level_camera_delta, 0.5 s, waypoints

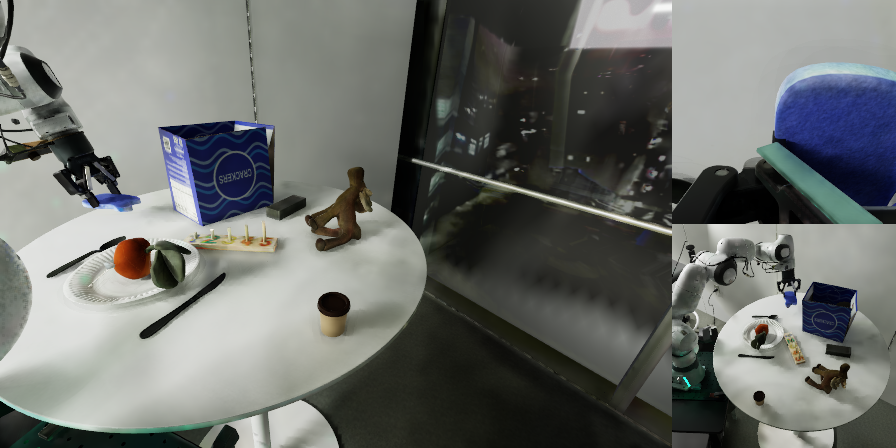R -572 312 731, 36 93 -4, 15 -1 99, 63. Camera 374, 2 44 90, 100 -4 0

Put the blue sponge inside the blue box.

R541326522515501507459
